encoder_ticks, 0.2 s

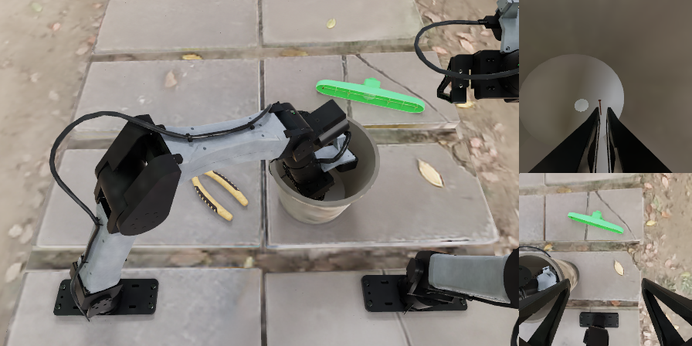R joints -12 76 95 -83 -6 -11, 273 -346 304, 46 2 -89, 2 -100 -1, 98. L joints -59 124 100 -51 19 1, 200 -129 54, -14 -39 -91, -87 -40 30, 13. Camera -91 8 712, 46 -1 -89, -1 -100 1
1912,2912,3133,1106,1975,1924,98,1375,3455,3189,1471,2261,2060,13

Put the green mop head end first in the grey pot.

1912,2912,3133,1106,1975,1924,98,1371,3414,3243,1420,2242,2039,12
